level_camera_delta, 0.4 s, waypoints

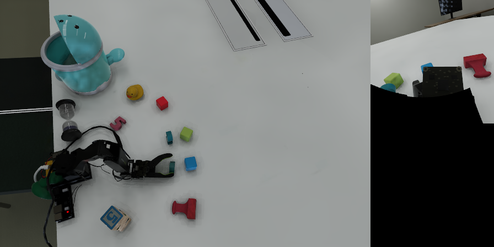R -9 503 151, 99 17 3, -2 24 -97, 35. Camera 523, 5 88 47, 100 -6 0

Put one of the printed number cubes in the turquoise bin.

R470471484499508505501
